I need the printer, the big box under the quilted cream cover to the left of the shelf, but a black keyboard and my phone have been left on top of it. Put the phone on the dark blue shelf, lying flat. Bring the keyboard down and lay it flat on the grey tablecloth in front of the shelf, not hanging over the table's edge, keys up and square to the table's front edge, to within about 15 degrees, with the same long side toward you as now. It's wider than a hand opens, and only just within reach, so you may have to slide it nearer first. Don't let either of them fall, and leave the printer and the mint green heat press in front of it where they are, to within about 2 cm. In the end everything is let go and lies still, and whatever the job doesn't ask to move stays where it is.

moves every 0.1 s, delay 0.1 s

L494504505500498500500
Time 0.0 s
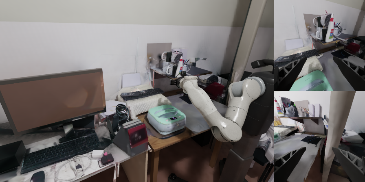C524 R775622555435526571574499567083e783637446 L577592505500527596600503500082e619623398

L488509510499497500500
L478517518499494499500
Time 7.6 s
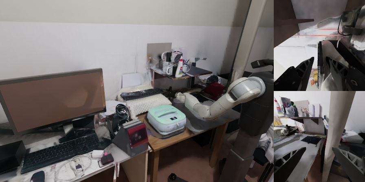C524 R775622555435526571574499567083e783637446 L565646587423501564501600500037e632639470

L501501500500500501463
L501500500500500500478
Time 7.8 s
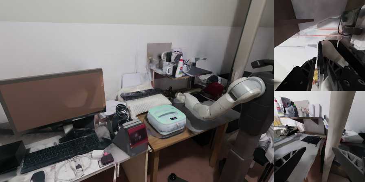C524 R775622555435526571574499567083e783637446 L565646587423500564500600500015e632639470

L500500500500500500486
L500500500500500500486
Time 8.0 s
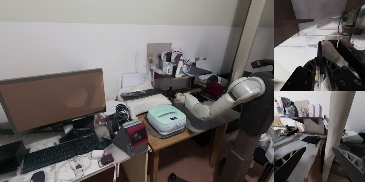C524 R775622555435526571574499567083e783637446 L565646587423500564500600500015e632639470

L500500500500500500486
L502496499
L503492498
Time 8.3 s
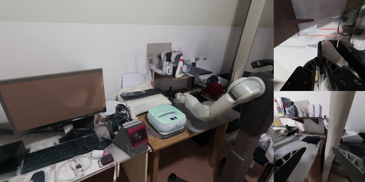C524 R775622555435526571574499567083e783637446 L565646587423501564500600500015e632639469

L509492493
L514494490
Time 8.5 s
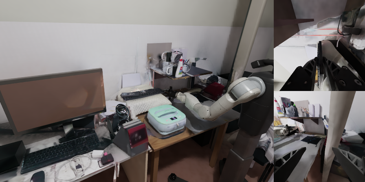C524 R775622555435526571574499567083e783637446 L566645585423501564501600499015e632640467

L520495487501500501490
L522495484
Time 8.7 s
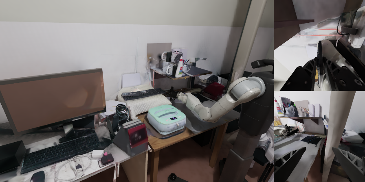C524 R775622555435526571574499567083e783637446 L569645583423501563501600499015e633642465

L523495484501499501490e515512483
L523495483e518512485
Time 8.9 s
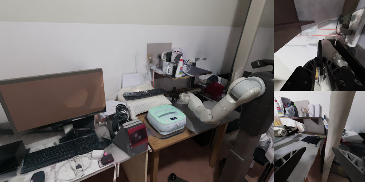C524 R775622555435526571574499567083e783637446 L574645579422501563500600499015e635644461

L522495483
L519495481501499500490
